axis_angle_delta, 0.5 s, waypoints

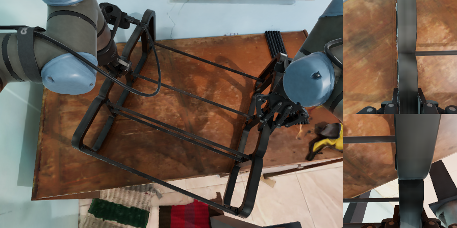R 349 -265 201, -44 23 -87, -47 -88 1, 23. L 568 140 201, 15 -9 -99, -48 -88 1, 23. Camera 207 42 728, 37 -9 -93, -12 -99 5

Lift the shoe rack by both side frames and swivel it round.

right position: 0.4 -0.3 0.0; rotation: -0.06 0.23 0.97 0.6; gripper: 0.0
left position: -0.1 -0.1 0.0; rotation: -0.02 0.02 1.00 0.6; gripper: 0.0
